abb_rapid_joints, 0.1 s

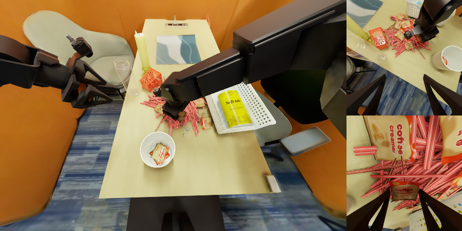R joints -85 9 116 -102 -93 -40 69, 476 -11 30, 1 -16 -99, 81 -58 10, 62. L joints 67 -75 -73 119 82 -18 -50, 464 226 187, 29 -55 -79, -88 -47 1, 82. Torso joints 120. Base. Camera 221 24 443, 51 -2 -86, -2 -100 1
T_ROB_R: MoveAbsJ [-84.8,9.2,116.2,-101.9,-93.0,-40.3,68.6], vmax, fine, tool0;
T_ROB_R: g_MoveTo 61.6;
T_ROB_L: MoveAbsJ [67.3,-74.7,-73.3,119.3,82.0,-18.0,-50.1], vmax, fine, tool0;
T_ROB_L: g_MoveTo 81.7;
Set_torso [119.9];
Set_base [0.0,0.0,0.0];

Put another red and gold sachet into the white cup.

T_ROB_R: MoveAbsJ [-84.8,9.2,116.2,-102.0,-93.0,-40.3,68.5], vmax, fine, tool0;
T_ROB_R: g_MoveTo 56.2;
T_ROB_L: g_MoveTo 81.6;
